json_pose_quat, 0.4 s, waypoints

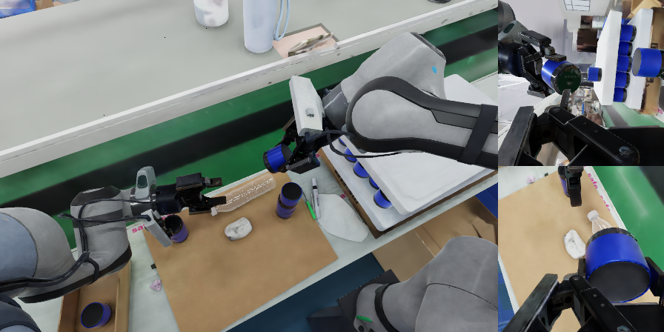R 406 -172 315, 18 54 -82, 92 -39 -5, 60. L 419 -27 241, -29 -96 3, -11 1 -99, 88. Camera 138 40 852, 45 -22 -87, -43 -90 0
{"right": {"position": [0.406, -0.172, 0.315], "rotation": [0.182, -0.799, -0.523, -0.234], "gripper": 0.060}, "left": {"position": [0.419, -0.027, 0.241], "rotation": [0.143, -0.064, -0.695, 0.702], "gripper": 0.088}}

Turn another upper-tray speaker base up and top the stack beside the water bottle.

{"right": {"position": [0.437, -0.102, 0.311], "rotation": [0.214, -0.833, -0.435, -0.267], "gripper": 0.019}, "left": {"position": [0.454, -0.004, 0.260], "rotation": [0.185, 0.001, -0.595, 0.782]}}
